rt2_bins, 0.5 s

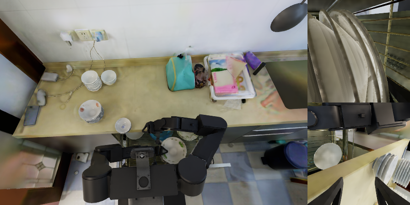R 284 -7 52, -2 73 -68, -8 68 73, 48. L 196 -127 -260, -6 -85 -53, 5 53 -85, 71. Camera -11 -49 1021, 46 -2 -89, -7 -100 -1

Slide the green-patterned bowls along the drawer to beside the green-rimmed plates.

0 154 173 151 129 136 132 133 128 102 128 128 128 128 74
